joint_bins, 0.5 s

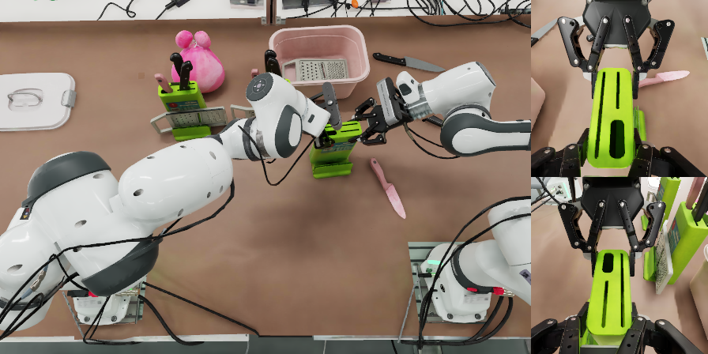R joints -74 65 84 -151 -47 155 -49, 382 -220 183, -6 72 -69, 99 11 2, 49. L joints 87 -37 -144 -100 -70 150 72, 374 -152 186, 9 -57 -81, -99 -12 -3, 49. Camera -45 29 1035, 32 1 -95, -1 -100 -1

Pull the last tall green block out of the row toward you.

128 121 127 122 125 138 134 24 127 130 127 125 124 128 135 27
